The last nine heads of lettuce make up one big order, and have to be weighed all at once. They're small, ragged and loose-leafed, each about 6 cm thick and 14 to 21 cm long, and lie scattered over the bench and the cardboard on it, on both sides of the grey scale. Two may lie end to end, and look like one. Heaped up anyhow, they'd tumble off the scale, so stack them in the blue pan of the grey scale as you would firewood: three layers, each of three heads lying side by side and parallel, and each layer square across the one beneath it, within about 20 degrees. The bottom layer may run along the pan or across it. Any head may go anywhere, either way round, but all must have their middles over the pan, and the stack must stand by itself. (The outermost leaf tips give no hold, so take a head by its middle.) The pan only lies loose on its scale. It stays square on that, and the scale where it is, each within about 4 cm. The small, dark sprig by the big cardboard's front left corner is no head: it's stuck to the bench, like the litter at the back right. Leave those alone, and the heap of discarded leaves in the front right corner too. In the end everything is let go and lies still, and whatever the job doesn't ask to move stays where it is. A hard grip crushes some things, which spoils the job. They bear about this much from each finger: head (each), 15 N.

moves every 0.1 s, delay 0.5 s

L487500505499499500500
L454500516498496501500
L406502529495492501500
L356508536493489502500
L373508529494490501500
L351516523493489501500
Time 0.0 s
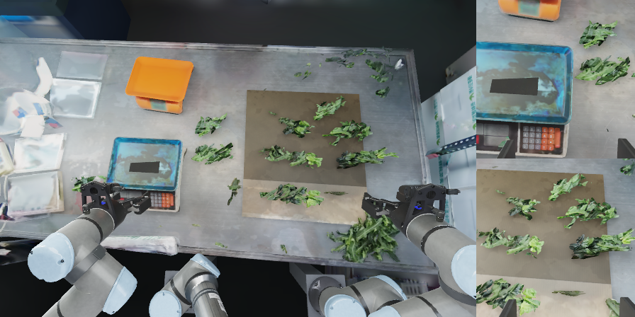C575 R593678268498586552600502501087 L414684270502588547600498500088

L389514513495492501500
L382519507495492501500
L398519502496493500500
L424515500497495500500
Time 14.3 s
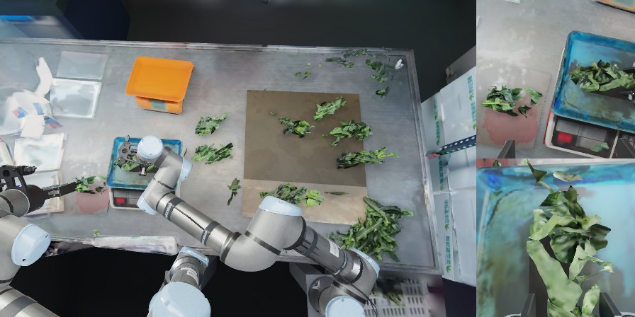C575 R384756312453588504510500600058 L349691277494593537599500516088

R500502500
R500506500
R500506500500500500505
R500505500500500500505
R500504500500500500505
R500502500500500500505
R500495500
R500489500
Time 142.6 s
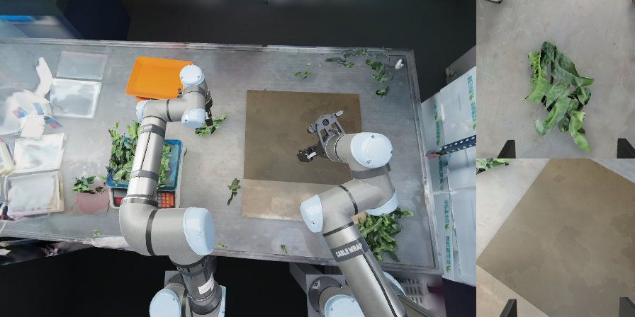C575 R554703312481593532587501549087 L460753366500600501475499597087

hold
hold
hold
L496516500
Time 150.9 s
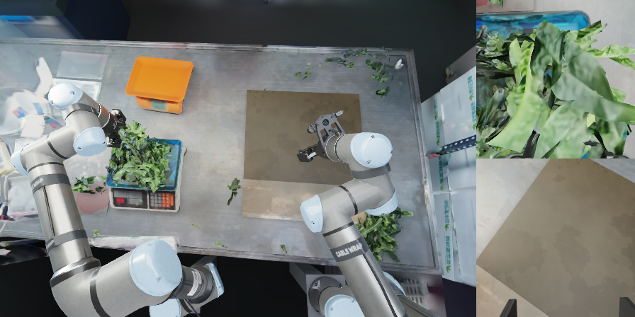C575 R554703312481593532587501549087 L383715328500600499510501600053

L501557501
L501551501
L501538501
L501522501
L501512501
L500506501
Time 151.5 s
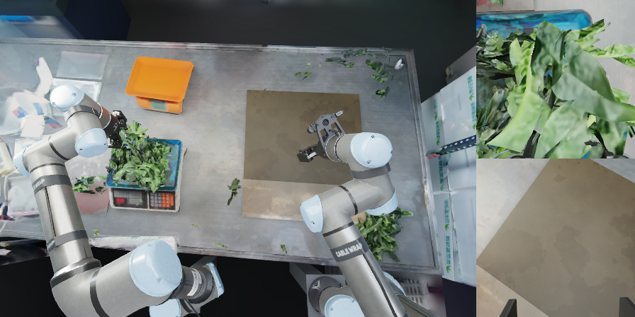C575 R554703312481593532587501549087 L383720327500600500510500600053

hold
L500498500
L500496500
L500496500
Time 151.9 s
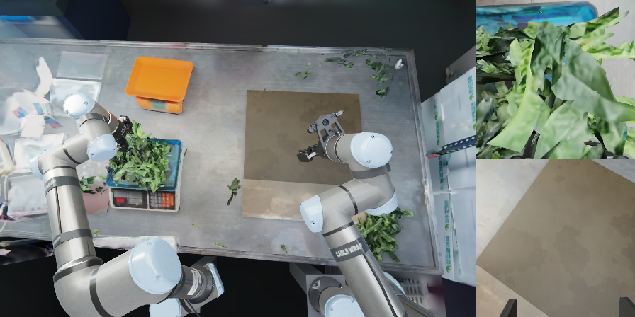C575 R554703312481593532587501549087 L383729327500600500509500600053

L500496500
L500496500
L500498500
hold
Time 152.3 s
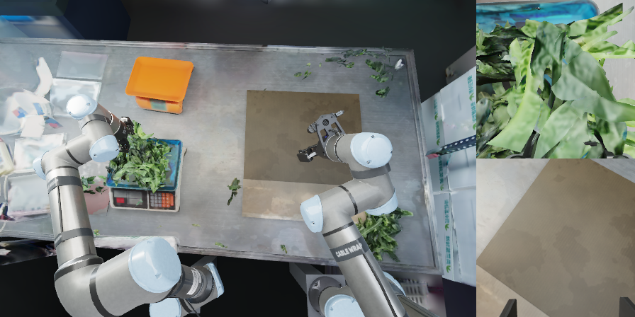C575 R554703312481593532587501549087 L383731327500600499510501600053

hold
hold
L500503500
L500507500
L500507500501500500509
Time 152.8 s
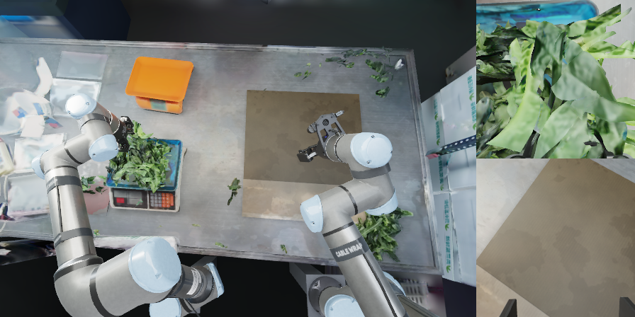C575 R554703312481593532587501549087 L383730328500600499510501600053

L500507500500500500509
L500505500500500500509
L500502500500500500509
L500496500
L500490500
L500484500
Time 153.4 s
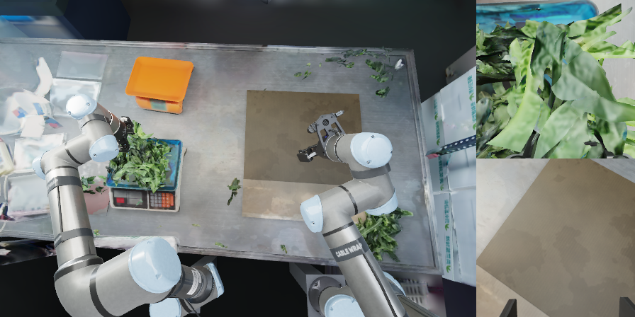C575 R554703312481593532587501549087 L383730328500600500510500600053

L500478500
L500476500
L500475500
L500475500
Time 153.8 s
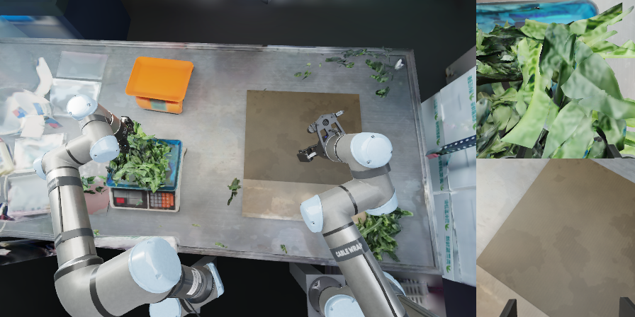C575 R554703312481593532587501549087 L383731327500600500510500600062

L500478500
L500478500500500500525
L500478500500500500525
L500480500500500500525
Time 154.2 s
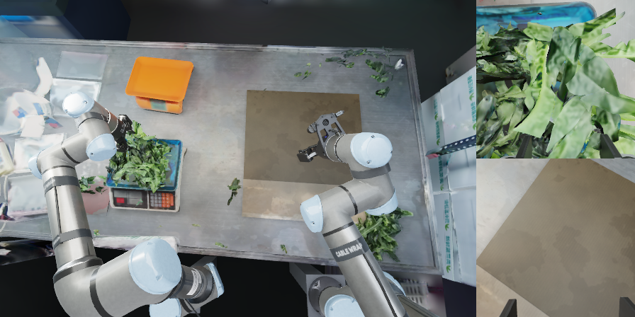C575 R554703312481593532587501549087 L383726328500600500510500600062

L500485500500500500525
L500490500500500500509
L500495500
L500497500
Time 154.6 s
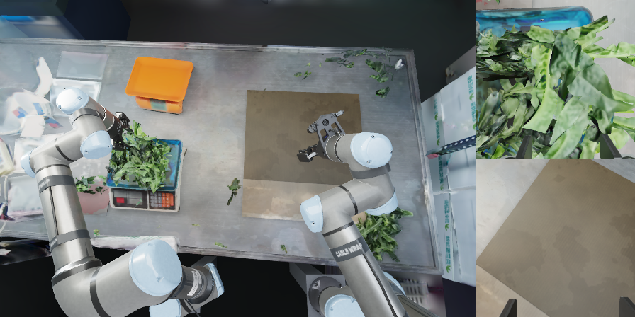C575 R554703312481593532587501549087 L383720328500600500510500600063

hold
hold
hold
hold
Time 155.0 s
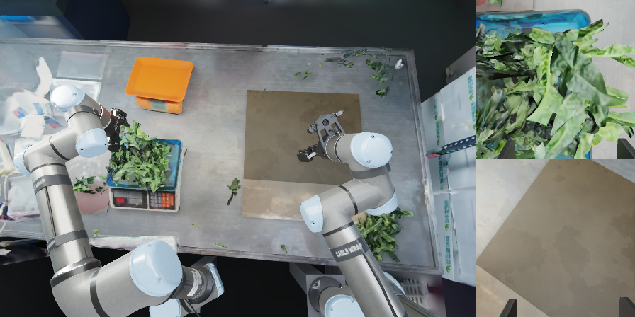C575 R554703312481593532587501549087 L383717328500600500510500600087

hold
L478498495
L436492484500498500500
L415489478500497500500
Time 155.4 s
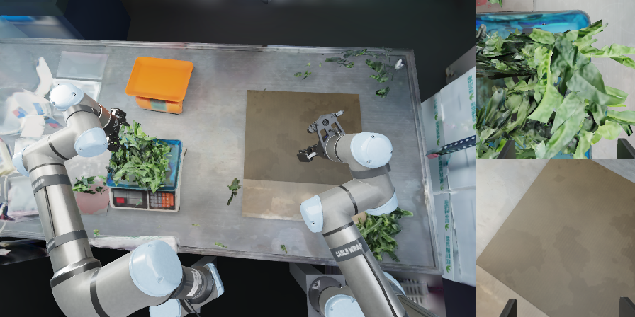C575 R554703312481593532587501549087 L383716328500600500510500600087

L424491480500497500500
L445495485
L468498490
L484500495
L492500497
L497501499
hold
